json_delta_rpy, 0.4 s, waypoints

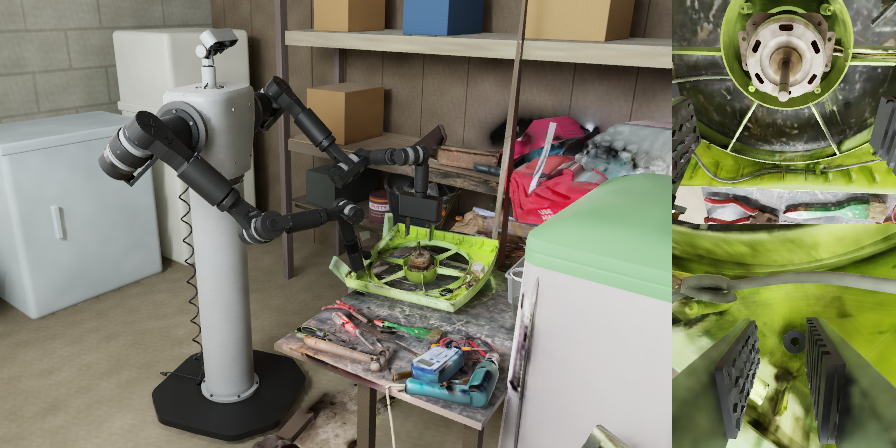R 452 149 57, 13 32 -94, 47 -85 -23, 22. L 637 239 190, 1 1 -100, 98 -21 0, 80. Camera 1031 -1677 936, -32 88 -34, 94 34 0

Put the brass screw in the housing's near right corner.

{"right": {"position": {"x": -3.5, "y": -10.9, "z": 42.4}, "rotation": {"roll": -0.2, "pitch": -0.2, "yaw": -0.1}, "grip": 0.26}, "left": {"position": {"x": 0.1, "y": 0.2, "z": -0.1}}}
